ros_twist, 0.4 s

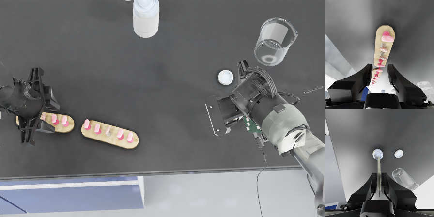R 372 -194 85, 30 -21 -93, 93 28 23, 7. L 374 232 42, -3 -34 -94, 100 -9 0, 34. Camera 11 13 1044, 35 -2 -94, -5 -100 0

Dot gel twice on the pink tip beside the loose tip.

right_twist: {linear: {x: -0.002, y: -0.002, z: -0.011}, angular: {x: 0.00, y: 0.00, z: 0.00}}
right_gripper: {position: 0.000}
left_twist: {linear: {x: 0.001, y: -0.002, z: -0.016}, angular: {x: 0.00, y: 0.00, z: 0.08}}
left_gripper: {position: 0.034}
